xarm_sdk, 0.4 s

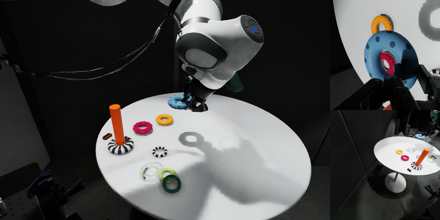R 659 -100 206, 16 62 -76, -22 -73 -65, 28. Camera 192 -493 508, 60 65 -47, 73 -68 -1
arm.set_servo_cartesian([659.0, -100.3, 205.7, -139.8, 0.9, -15.6])
arm.set_gripper_position(275)

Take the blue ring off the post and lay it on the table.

arm.set_servo_cartesian([692.4, -114.5, 145.9, -138.0, 0.4, -16.9])
arm.set_gripper_position(3)
